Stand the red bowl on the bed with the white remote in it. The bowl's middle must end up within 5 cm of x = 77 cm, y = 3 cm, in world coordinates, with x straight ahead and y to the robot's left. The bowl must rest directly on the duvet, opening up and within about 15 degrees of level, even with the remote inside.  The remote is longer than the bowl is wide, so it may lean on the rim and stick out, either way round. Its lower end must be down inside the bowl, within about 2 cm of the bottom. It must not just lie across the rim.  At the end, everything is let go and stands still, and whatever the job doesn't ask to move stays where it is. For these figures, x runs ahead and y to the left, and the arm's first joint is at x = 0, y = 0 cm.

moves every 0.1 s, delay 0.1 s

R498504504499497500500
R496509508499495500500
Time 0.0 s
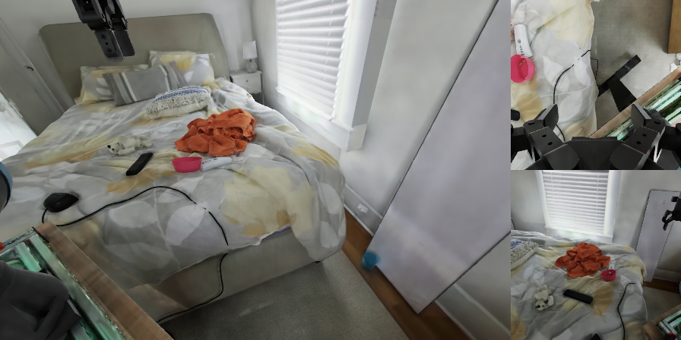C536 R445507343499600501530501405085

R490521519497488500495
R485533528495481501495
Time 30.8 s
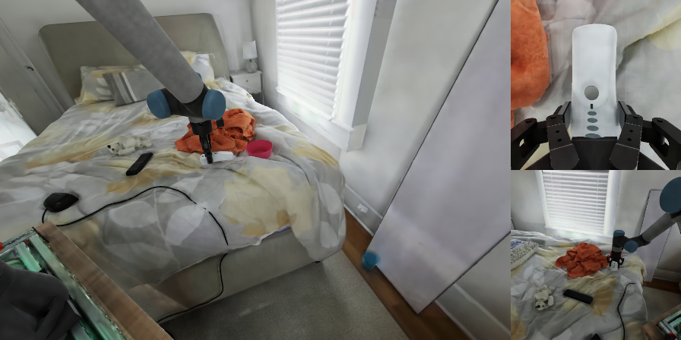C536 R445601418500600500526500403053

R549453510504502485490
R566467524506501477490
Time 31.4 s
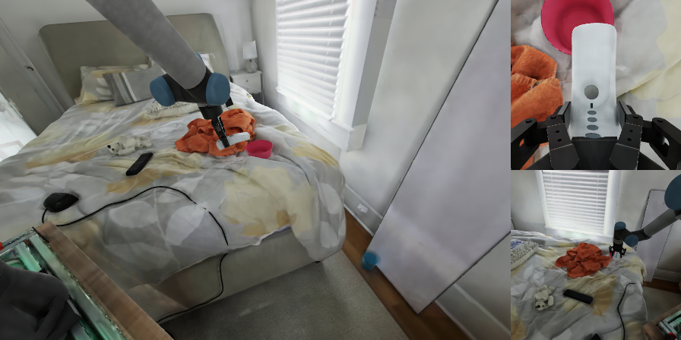C536 R466588425524597505524500403054

R584499540508501469490
R567509532506501475490
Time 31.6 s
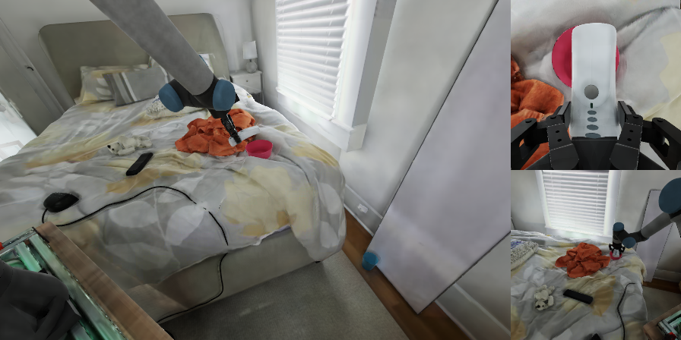C536 R477588431537592509523500403054

R553518524505500481490
R535520515503500487490
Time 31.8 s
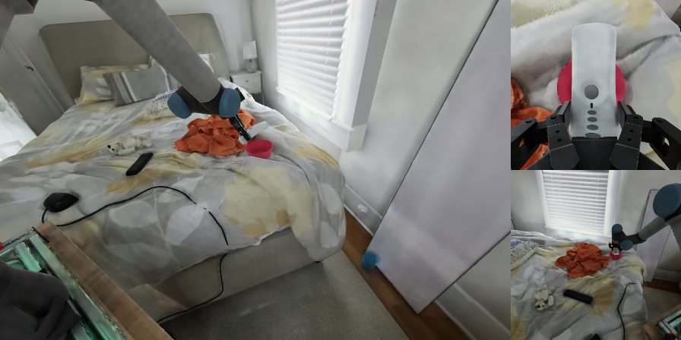C536 R486589435548587511523500403054

R522520509502500492490
R513514504501500496490
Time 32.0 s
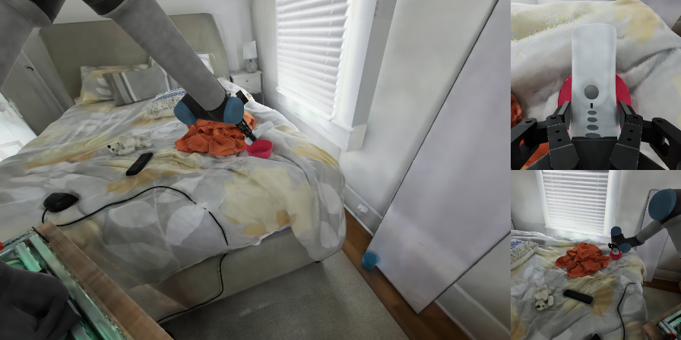C536 R490592437553584513523500403054

R508508502
R505504501
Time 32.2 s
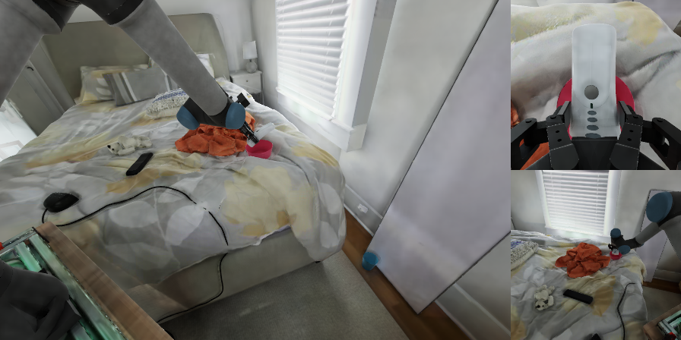C536 R492594438554583513523500403054

R504501500
R503499500
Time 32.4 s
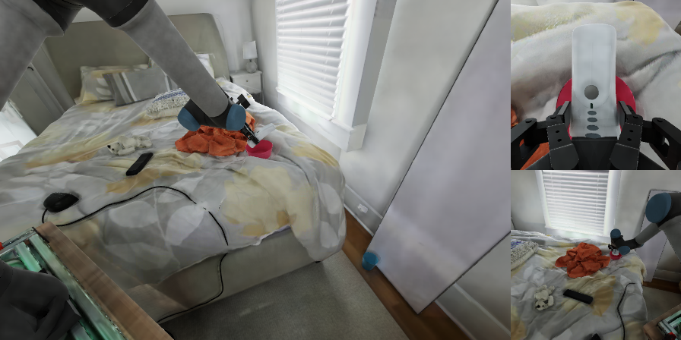C536 R492595438554583513523500403054

R503498500
R503498500
